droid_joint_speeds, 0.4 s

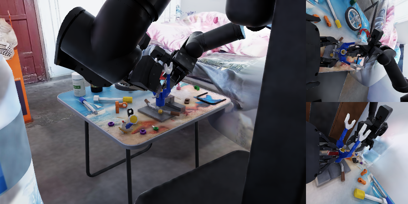R joints -31 -20 54 -53 -28 26 79, 351 -27 80, -40 84 -36, 70 3 -72, 16. L joints -1 46 -40 -113 16 27 -35, 334 54 113, 19 -77 -61, -96 -26 4, 46. Camera -349 657 461, 69 -61 -40, -66 -75 0

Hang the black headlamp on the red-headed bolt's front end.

[0.00, 0.00, 0.00, 0.00, 0.00, 0.00, 0.00, 1.00, 0.26, 0.00, 0.17, -0.15, 0.12, 0.23, 0.41, 0.55]
